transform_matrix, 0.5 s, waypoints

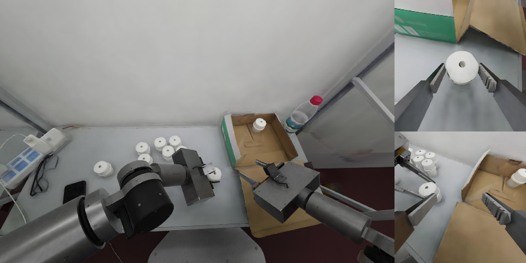R 405 -114 134, 66 41 -63, 53 -85 0, 66. L 409 -1 75, 21 -64 -74, -95 -32 1, 48. Camera 260 78 584, 54 -5 -84, -4 -100 4
right matrix: 0.541 0.527 0.656 0.405 0.332 -0.850 0.409 -0.114 0.773 -0.004 -0.635 0.134; gripper: 0.066
left matrix: 0.242 -0.948 0.207 0.409 -0.702 -0.319 -0.636 -0.001 0.669 0.009 -0.743 0.075; gripper: 0.048

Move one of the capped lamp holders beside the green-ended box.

right matrix: 0.544 0.518 0.660 0.407 0.326 -0.855 0.403 -0.112 0.773 -0.004 -0.634 0.137
left matrix: 0.235 -0.951 0.200 0.409 -0.707 -0.309 -0.636 -0.001 0.667 0.008 -0.745 0.058; gripper: 0.059
